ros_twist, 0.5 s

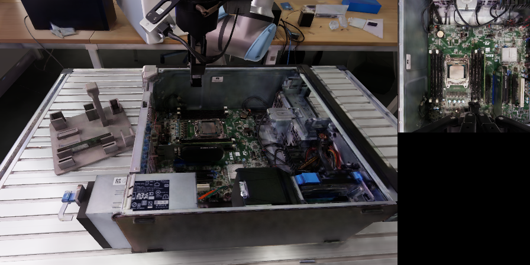R 351 -66 193, 0 1 -100, 100 0 0, 0. Camera 766 -94 464, -69 6 -72, 6 100 3

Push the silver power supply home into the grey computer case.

twist: {linear: {x: 0.079, y: -0.069, z: 0.029}, angular: {x: 0.00, y: 0.00, z: 0.00}}
gripper: {position: 0.000}
